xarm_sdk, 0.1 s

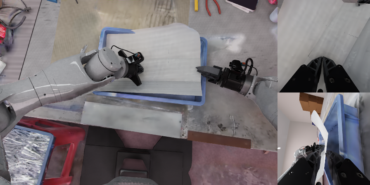R 432 -206 108, 31 92 -22, -4 -22 -97, 16. L 436 17 55, 33 -47 -82, -82 -57 0, 0. Camera 150 16 850, 23 0 -97, 10 -99 2
right.set_servo_cartesian([432.2, -205.7, 107.8, -102.8, -2.0, -18.3])
right.set_gripper_position(173)
left.set_servo_cartesian([436.5, 17.4, 55.4, -179.8, -34.9, -55.3])
left.set_gripper_position(0)

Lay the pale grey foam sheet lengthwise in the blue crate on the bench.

right.set_servo_cartesian([427.7, -218.5, 109.8, -103.3, -2.0, -17.9])
left.set_servo_cartesian([434.6, 18.2, 50.3, -179.9, -34.6, -55.4])
